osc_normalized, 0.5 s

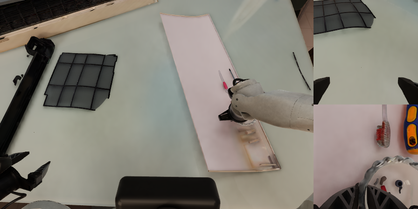R 462 -277 40, 31 -13 -94, 28 -93 22, 7. L 246 401 104, 75 -33 -57, -38 -93 3, 80. Camera 0 13 852, 53 1 -85, 3 -100 1

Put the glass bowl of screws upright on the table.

[-0.001, 0.009, 0.222, -0.002, 0.000, -0.003, 1.00, 0.000, 0.000, 0.000, 0.000, 0.000, 0.000, -1.00]
